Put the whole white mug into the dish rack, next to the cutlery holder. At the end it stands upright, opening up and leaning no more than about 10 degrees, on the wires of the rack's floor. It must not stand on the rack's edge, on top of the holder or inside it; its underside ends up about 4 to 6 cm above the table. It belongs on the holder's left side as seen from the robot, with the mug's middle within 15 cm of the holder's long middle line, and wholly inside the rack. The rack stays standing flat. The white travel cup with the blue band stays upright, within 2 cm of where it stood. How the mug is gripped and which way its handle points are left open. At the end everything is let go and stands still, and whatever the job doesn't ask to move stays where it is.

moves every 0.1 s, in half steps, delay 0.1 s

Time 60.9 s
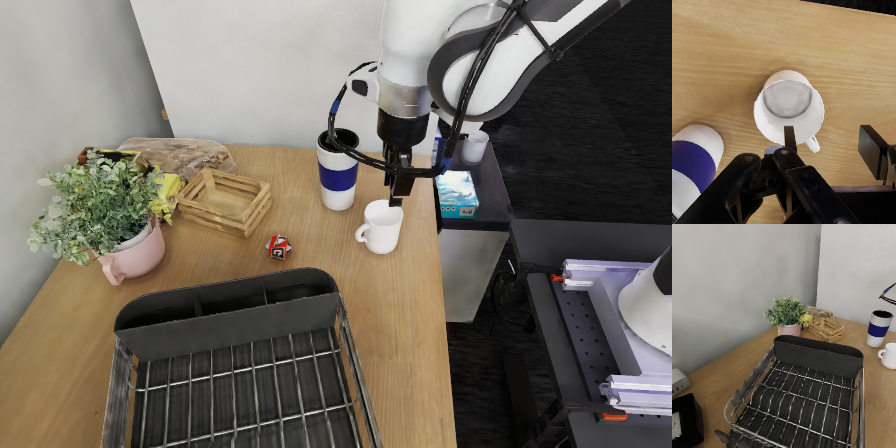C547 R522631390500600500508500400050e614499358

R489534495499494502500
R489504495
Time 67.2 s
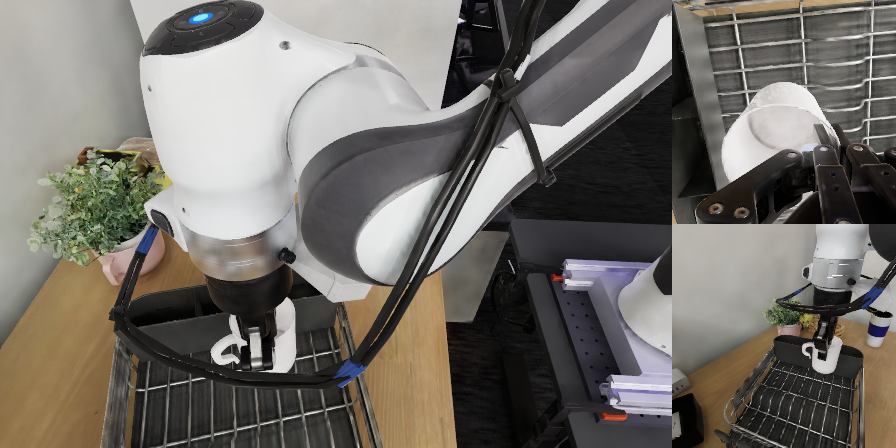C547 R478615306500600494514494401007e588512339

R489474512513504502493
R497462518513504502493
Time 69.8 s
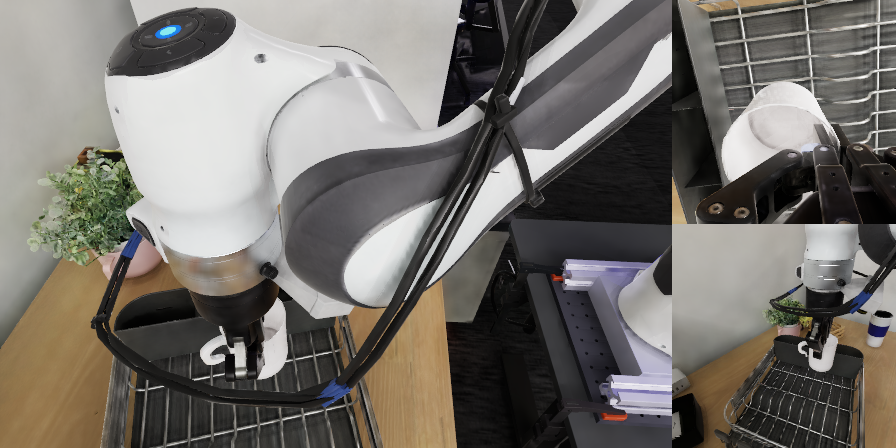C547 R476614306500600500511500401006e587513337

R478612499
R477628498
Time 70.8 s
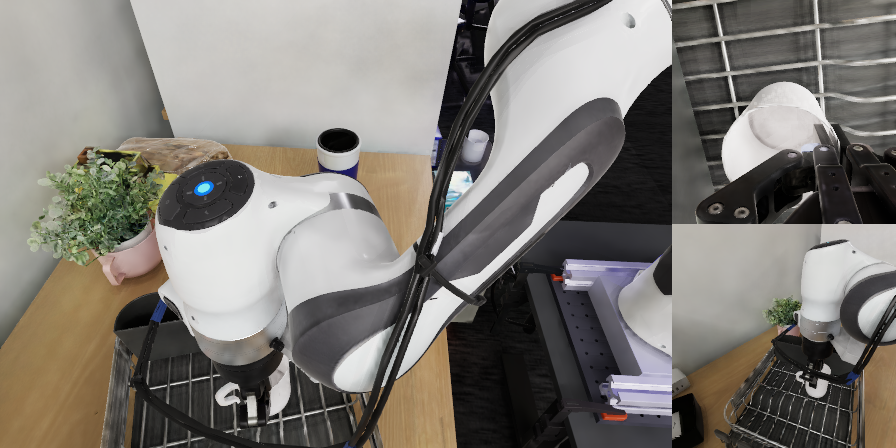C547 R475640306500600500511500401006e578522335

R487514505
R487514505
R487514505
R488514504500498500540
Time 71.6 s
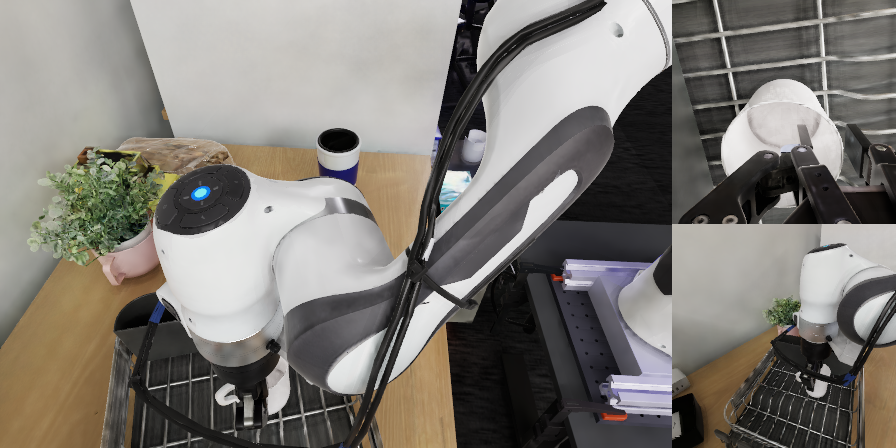C547 R473642306500600500511500401037e577523335

R499498502500498500506
R502496501
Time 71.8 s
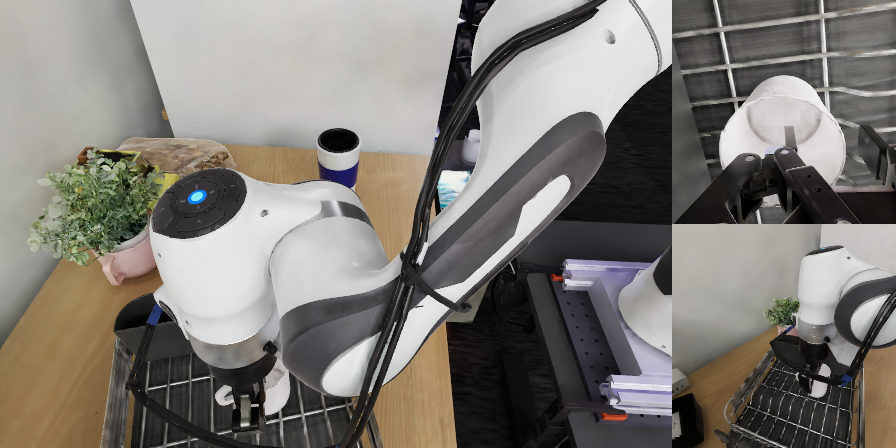C547 R473642306500600500512500401049e576524335

R504494501
R504496501
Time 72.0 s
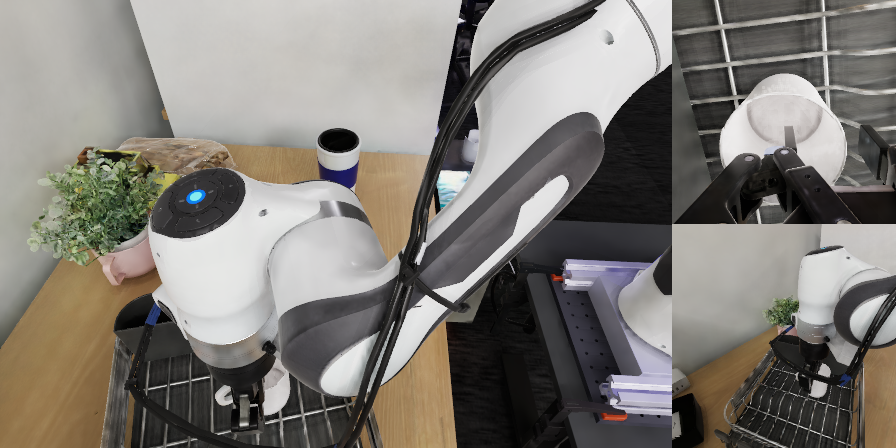C547 R472642306500600500512500401050e576524335

R504496501
R504496501
R504496501
R504496501
R504496501
R506496499
R506476499
R506458499
R506408499
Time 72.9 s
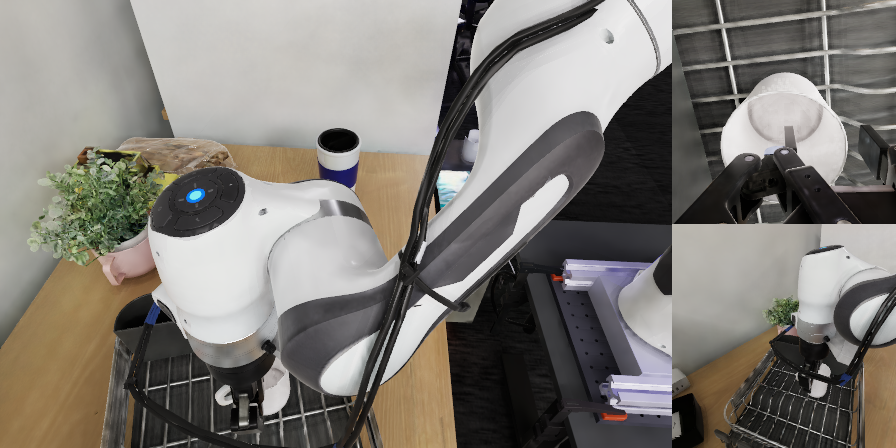C547 R472642306500600500512500401050e576524335

R507366500
R509354501
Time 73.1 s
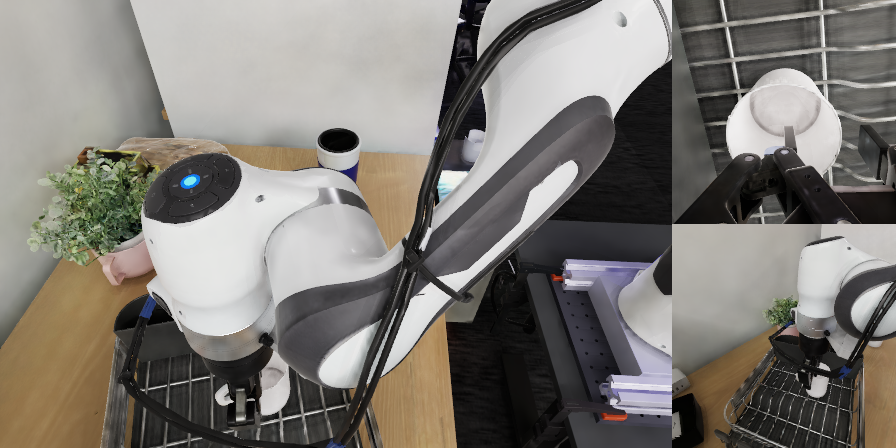C547 R472636306500600500512500401050e578522335

R510360500
R512410501
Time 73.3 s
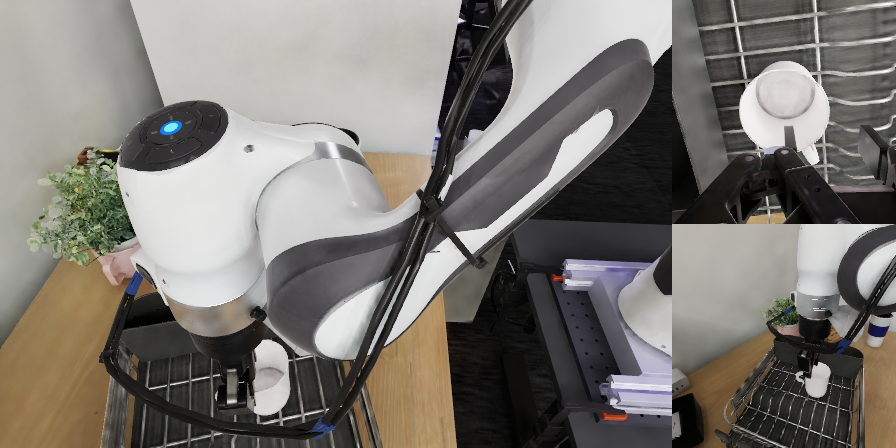C547 R472625307499600500512500401050e581518336

R510458500
R507494497
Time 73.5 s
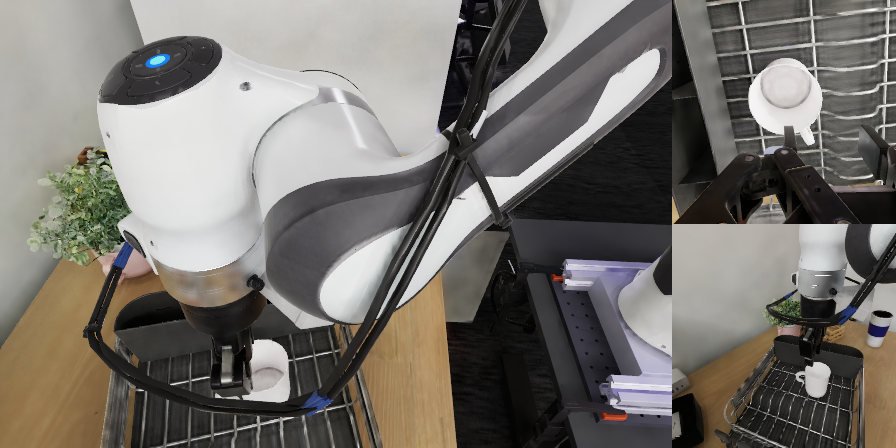C547 R472616307499600500512500401050e584516337

R505510496
R504512498
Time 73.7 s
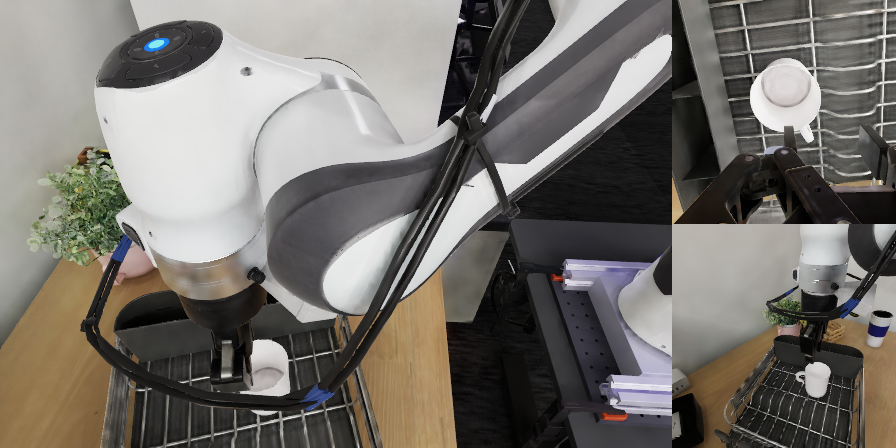C547 R473615307499600500512500401050e585515337

R502510497
R500508497
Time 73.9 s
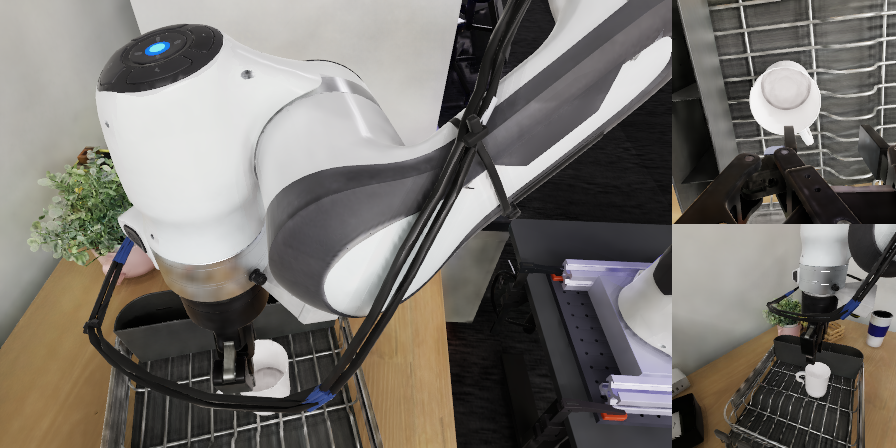C547 R473616307500600500512500401050e584515337

R500504497
hold
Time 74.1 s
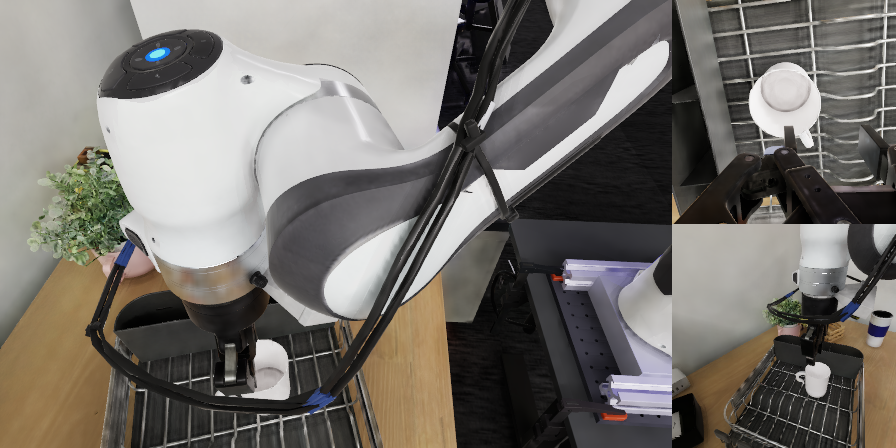C547 R473617307500600500512500401050e584515337

hold
hold
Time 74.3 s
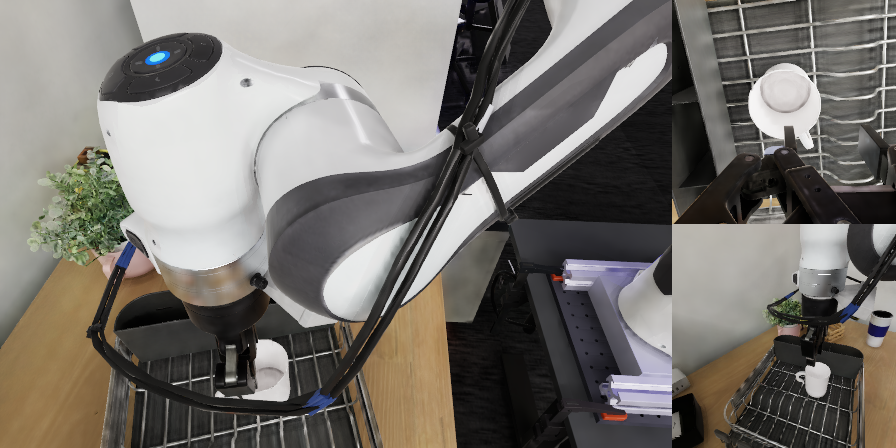C547 R473617307500600500512500401050e584516337

hold
hold
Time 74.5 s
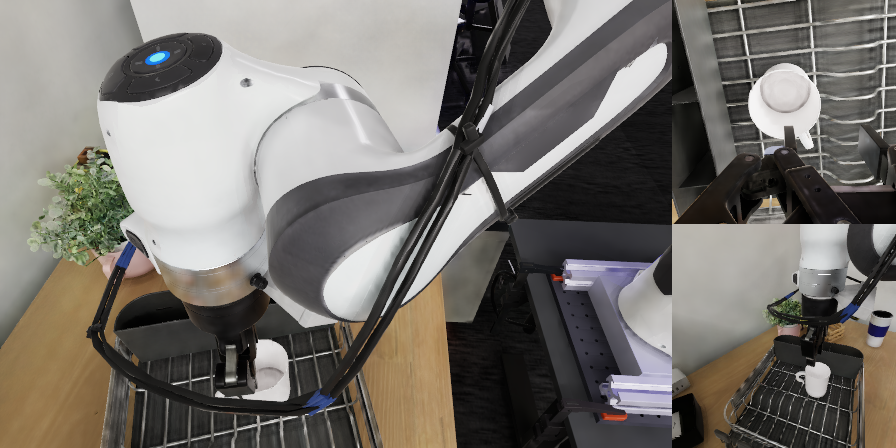C547 R473617307500600500512500401050e584516337

hold
hold
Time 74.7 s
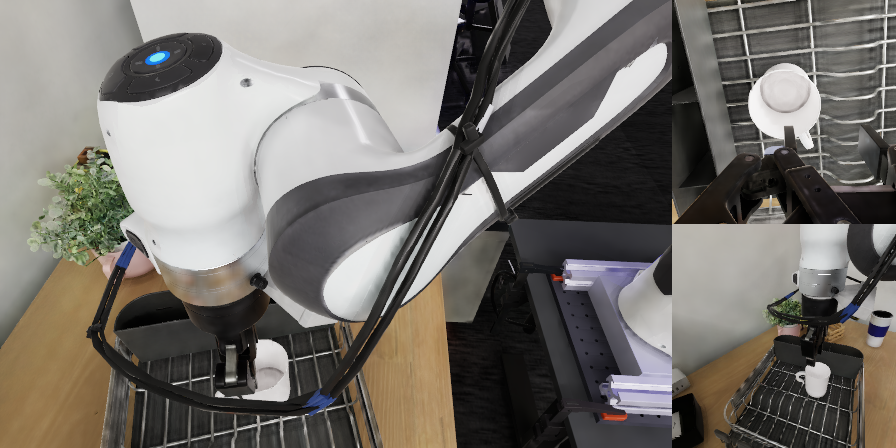C547 R473617307500600500512500401050e584516337

hold
hold
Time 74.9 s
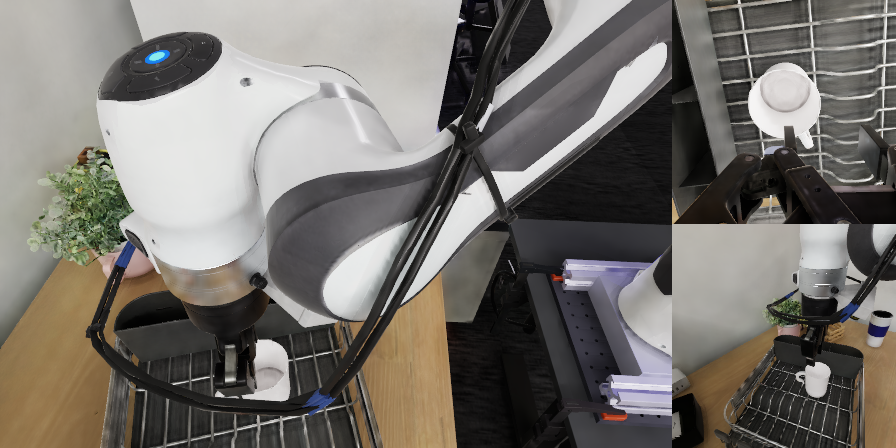C547 R473617307500600500512500401050e584516337

hold
hold
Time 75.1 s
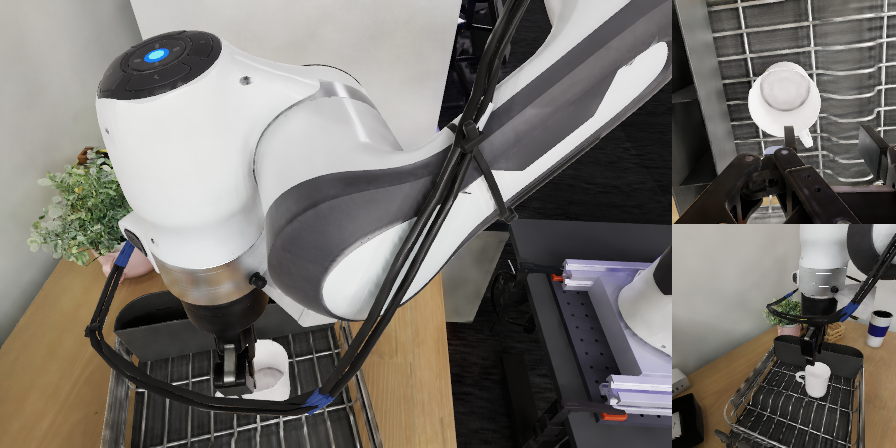C547 R473617307500600500512500401050e584516337

hold
hold
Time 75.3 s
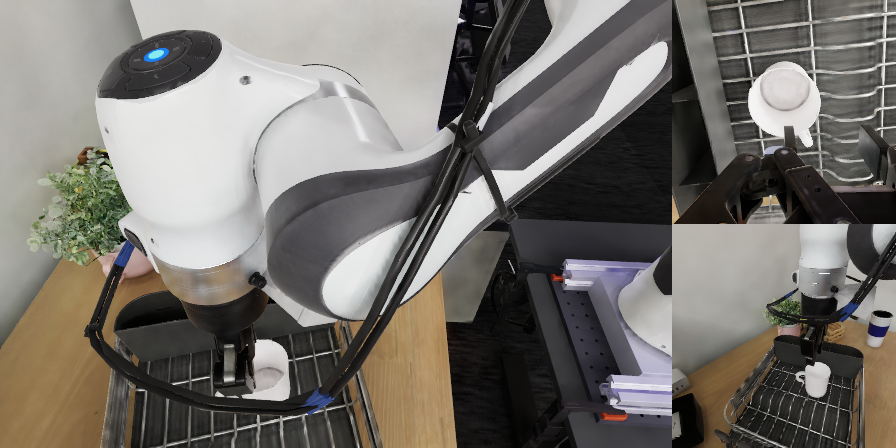C547 R473617307500600500512500401050e584516337

done
